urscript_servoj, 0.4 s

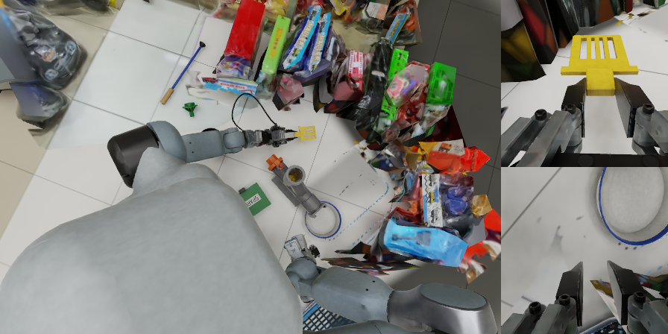R joints 23 69 -138 123 81 -19 53, 231 -212 139, 32 -3 -95, 94 -8 32, 23. L joints 80 -69 -19 -75 -2 -16 6, 445 209 94, 88 -29 -37, -38 -90 -19, 24. Camera 109 29 1191, 8 14 -99, 86 -51 0
servoj([0.4014, 1.1960, -2.4005, 2.1455, 1.4218, -0.3361, 0.9276]) # right
rq_move(198) # right
servoj([1.4018, -1.2036, -0.3236, -1.3109, -0.0340, -0.2861, 0.1038]) # left
rq_move(195) # left

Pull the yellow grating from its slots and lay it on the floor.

rq_move(196) # right
servoj([1.2847, -1.2832, -0.2890, -1.0820, -0.1577, -0.3710, 0.1752]) # left
rq_move(255) # left
